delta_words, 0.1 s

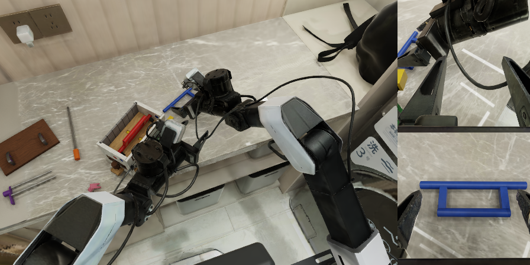R -42 635 507, -66 49 56, 65 1 76, 100. L -11 573 356, 53 17 83, 85 -4 -53, 60. Camera 675, 0 85 52, 100 0 0

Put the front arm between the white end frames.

R left 2 down 19 away 12 cw 1 open 1 L close 1
